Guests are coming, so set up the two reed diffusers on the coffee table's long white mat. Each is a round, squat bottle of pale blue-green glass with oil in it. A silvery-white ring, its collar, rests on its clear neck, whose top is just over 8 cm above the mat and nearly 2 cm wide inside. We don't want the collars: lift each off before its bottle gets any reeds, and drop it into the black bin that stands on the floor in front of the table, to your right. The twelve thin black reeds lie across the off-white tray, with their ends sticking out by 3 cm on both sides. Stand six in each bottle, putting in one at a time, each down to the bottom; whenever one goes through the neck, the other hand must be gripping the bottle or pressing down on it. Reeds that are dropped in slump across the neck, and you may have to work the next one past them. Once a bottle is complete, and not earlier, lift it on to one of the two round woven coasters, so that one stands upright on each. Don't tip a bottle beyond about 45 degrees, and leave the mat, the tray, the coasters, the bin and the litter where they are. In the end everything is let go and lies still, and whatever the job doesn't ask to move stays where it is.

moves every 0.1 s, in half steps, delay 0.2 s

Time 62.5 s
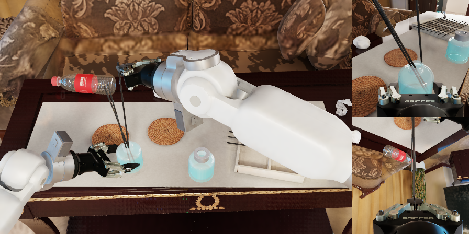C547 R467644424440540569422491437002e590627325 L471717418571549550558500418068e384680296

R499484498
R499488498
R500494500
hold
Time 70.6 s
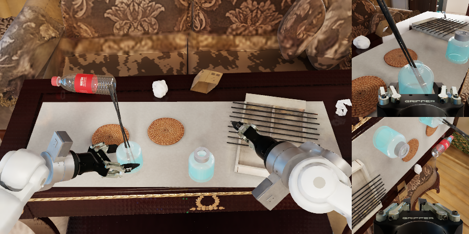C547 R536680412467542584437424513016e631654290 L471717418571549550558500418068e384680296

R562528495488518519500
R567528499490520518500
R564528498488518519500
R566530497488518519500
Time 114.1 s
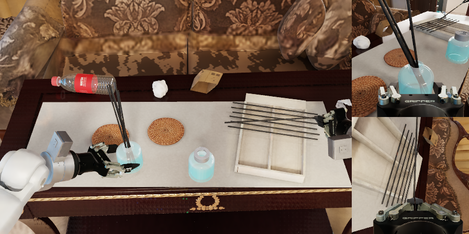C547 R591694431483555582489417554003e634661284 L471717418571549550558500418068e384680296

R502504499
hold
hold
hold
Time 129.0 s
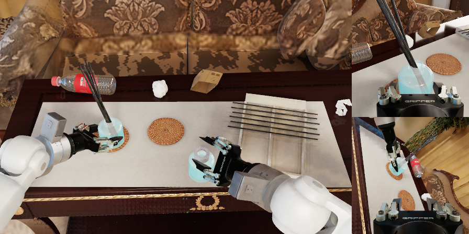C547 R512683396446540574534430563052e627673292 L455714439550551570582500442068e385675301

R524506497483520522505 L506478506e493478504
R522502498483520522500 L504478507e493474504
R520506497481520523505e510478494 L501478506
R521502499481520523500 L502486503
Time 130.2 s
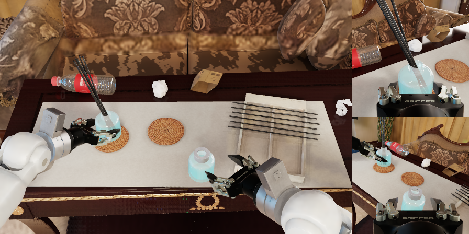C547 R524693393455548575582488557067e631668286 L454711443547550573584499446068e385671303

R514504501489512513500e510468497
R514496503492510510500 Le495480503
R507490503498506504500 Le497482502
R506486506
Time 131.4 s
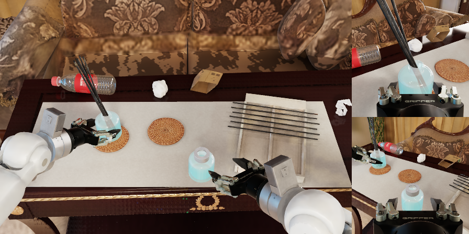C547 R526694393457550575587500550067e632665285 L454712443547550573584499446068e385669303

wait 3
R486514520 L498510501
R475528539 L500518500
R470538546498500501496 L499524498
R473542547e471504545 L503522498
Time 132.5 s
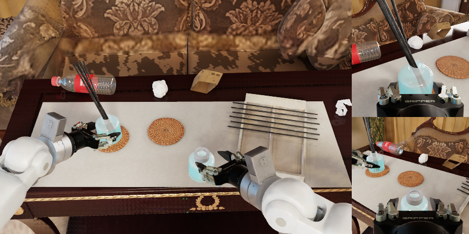C547 R518702405456550575587501550064e625667297 L453715443547549573584499446068e385670303

R492516517500500500465 L490494483498500501518e484482486
R499510505500500500465e500480507 L481480465498500501505e471476471
R502494499499500498476e503470505 L475470459
R502478499501500497489 L480474456
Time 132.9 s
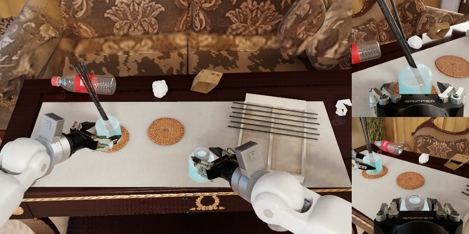C547 R515705410456549575587501550046e622668301 L452714441548549573584499446090e383668301

R500454500502500499490 L480470456
R499442498499500498490 L478470457
R499456503 L487478468
R498482501e504472502 L494488478
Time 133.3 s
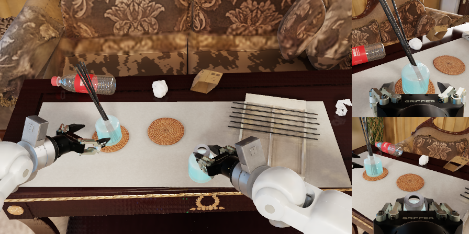C547 R515700410457550575587501550040e622664302 L446707433547549573584499446090e377664294

R499504498e504472502 L497494483
L494494487
L495494489
L497496488e492482491
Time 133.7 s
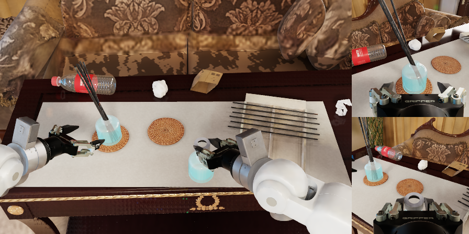C547 R515695410457550575587500550040e622659303 L444704429547549573584500446090e374662289

R501506497e503478501 L496496486e492480491
R501506497e503474501 L497502490
R501496502 L500506496
L502506496
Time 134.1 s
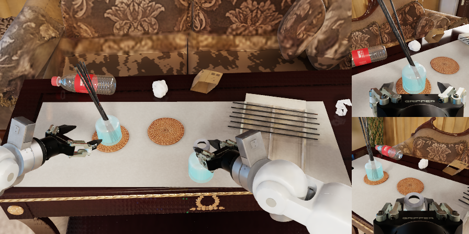C547 R515696410457550575587500550040e622657303 L443702427548549573584499446090e373660288

L502506496
L501506497
L499506498
L499504498
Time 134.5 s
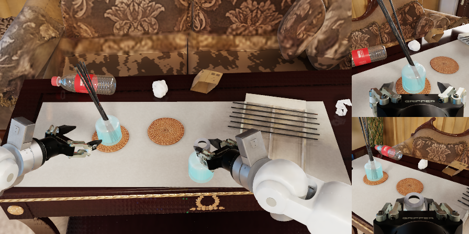C547 R515696410457550575587500550040e623656303 L443702426548549573584500445090e373660287

hold
hold
hold
hold
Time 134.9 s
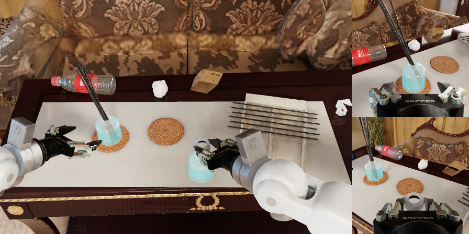C547 R515696410457550575587500550040e623656302 L443702426548549573584499445090e373660287

hold
R525500487
R552500473501500502490
R566500469
R560504464
R559506462500500500490
R562508463
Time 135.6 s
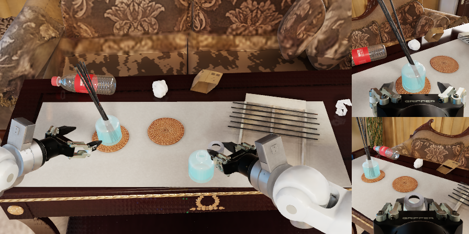C547 R525694406456549575587501550040e629654294 L443702426548550573584499445090e373660287

R562512463500500500490 L525500487500504500500
R560514461 L551500472500508500500e497490499
R560516461500502500490 L567498464500510500500e498490501
R560512464 L565492465503510501500
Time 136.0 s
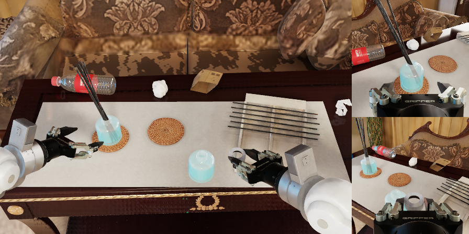C547 R537693399456547576587500550040e636653280 L446703425549550572583499444090e372660287

R560516461 L566492467502510499500
R562512463 L568496466500510500500
R562514463 L568500466500512500500
R562512463500500500490 L570500465500512500500
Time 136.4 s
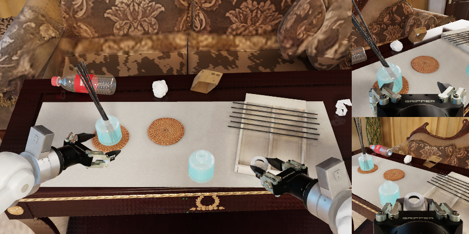C547 R550693392456546577587500550040e641651265 L458702418553550569579500439090e372659287

R563514462 L567500468500512500500
R563518462 L572500468499514498500
R563518464498502501490 L570502469500514500500
R563520464 L568502470500512500500
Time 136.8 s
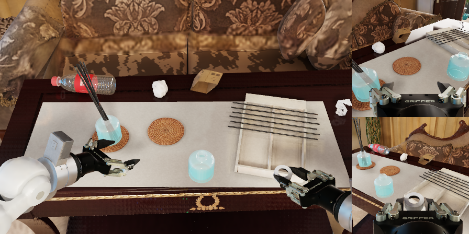C547 R562693385456545577587500550040e642649250 L472702411558550564574500433090e374659290

R564526463 L568502470502512499500
R565528465 L568504470502514499500
R565532465500502500490 L569506472500514500500
R564536466 L570502473499514498500
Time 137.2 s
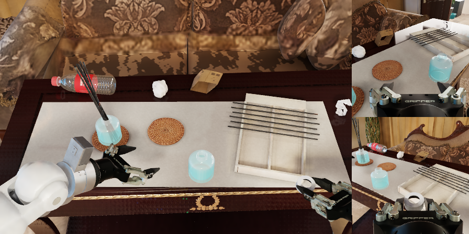C547 R574694379455544577587500550040e642646238 L485703405564550559568500426090e376661293

R563544464 L569504475500516500505
R561544465e492472467 L567504476500516500505
R561548465e492470475 L539500488500508500500
R559554466 L511498498
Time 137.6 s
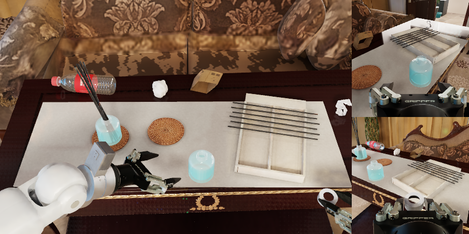C547 R585699372455543578587500550040e640644228 L499705399570550551559500419092e379662298

R556556468497502499490 L499496503e499480503
R553560468 Le499478503
R551564469 L499496503
R550564470497502499490
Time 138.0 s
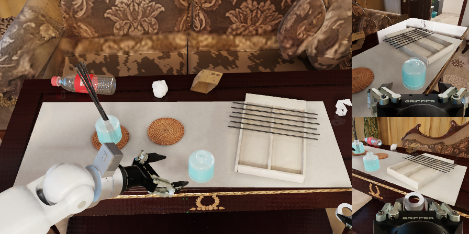C547 R596706367455542579587500550040e639640224 L502705398571550549557499418094e381661301

R550568470
R547570469
R543570471
R542570470 Le499482503
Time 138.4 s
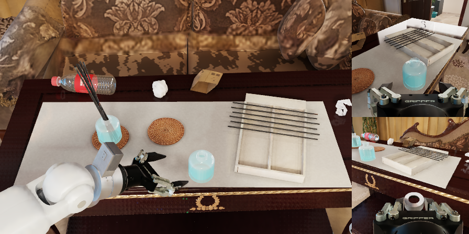C547 R605716363455541579587500549040e639639225 L502705398571550550557500418094e381660301

R541566471497502499490 Le499480503
R536558474
R526550477
R516532483
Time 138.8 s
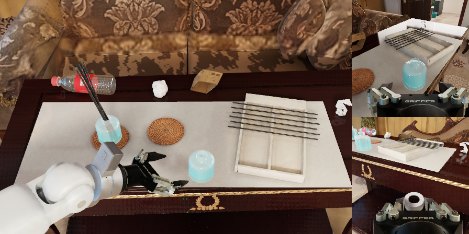C547 R612727359456541580587499549040e639639227 L502705399571550550557500418094e381658301

R514528484e502492515
R514528484e503494517
R514530484
R512524488
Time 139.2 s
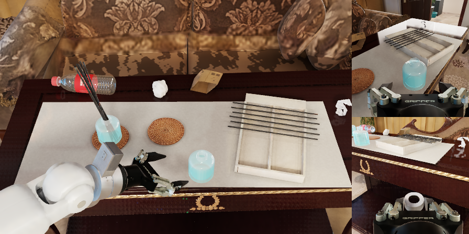C547 R616732357456541580587499549040e640639230 L502705398571550550557500418094e381657301

R511524487 Le499484503
R510524485 Le499484503
R511524487
R509522488
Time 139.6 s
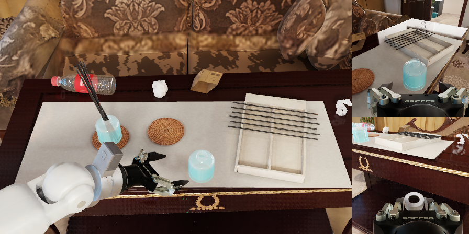C547 R618734356456541580587499549040e640639232 L502705399571550550557500418094e381656301

R505518490
R503514489
R501510490
R501510490
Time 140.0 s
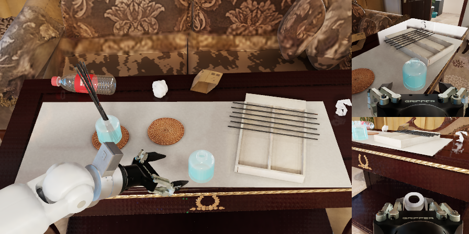C547 R619736355456541580587499549040e641639233 L502705399571550550557500418094e381656301

R501510490
R502510492
R501506495
R501504497
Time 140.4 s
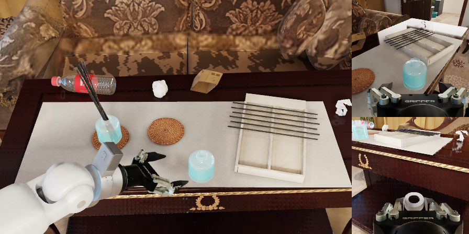C547 R619737355456542579587500549040e641639233 L502705399571550550557500418094e381655301

hold
hold
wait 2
R500500500501500502528 L521516511
R500500500501500502528 L541530524
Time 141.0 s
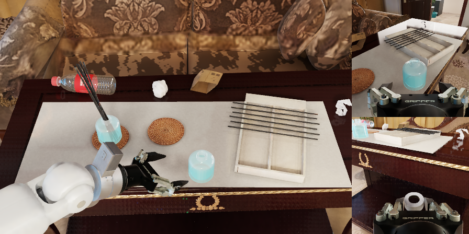C547 R619737354456542579587500549040e641639233 L502705399571550550557500418094e381656302

R493476511502496487521 L544538527500500500496
R487450524503490475505 L534534529
R484434535508492479500 L525526522
R482430544511492479500 L525526522
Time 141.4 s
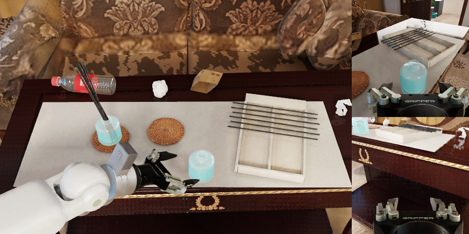C547 R619736354457546578586495551066e640638231 L510710403571549550557500418093e387658308

R479430543510488475500 L531528528
R483434541511490479500 L527526521
R483438545510492478500 L519520519
R483440553508490471500 L517518520
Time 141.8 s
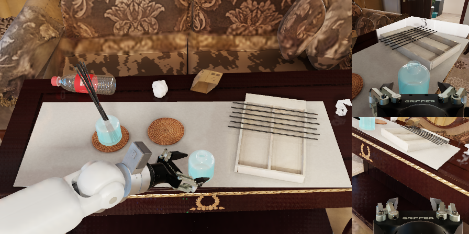C547 R616726360460551576580478556066e639637227 L516714407571549550557500418091e393661313

R480446545510492482500 L512514512
R480454547508492483493 L503508505500500500467
R482460555508490474493 L498504501500500500467
R472450573512486474490 L500506500498500501477
